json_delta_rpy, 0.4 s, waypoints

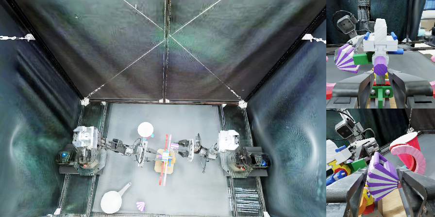R 66 -68 126, 20 97 14, 88 -11 -46, 43. L 0 28 133, -15 -99 -2, -99 15 0, 19. Camera -219 16 1240, 44 -1 -90, 1 -100 1

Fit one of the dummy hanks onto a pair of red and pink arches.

{"right": {"position": {"x": 2.8, "y": 0.4, "z": -14.0}, "rotation": {"roll": -1.0, "pitch": 1.0, "yaw": 0.5}, "grip": 0.00}, "left": {"position": {"x": 0.1, "y": -0.1, "z": 0.1}, "rotation": {"roll": 0.0, "pitch": 0.0, "yaw": 0.2}, "grip": 0.14}}
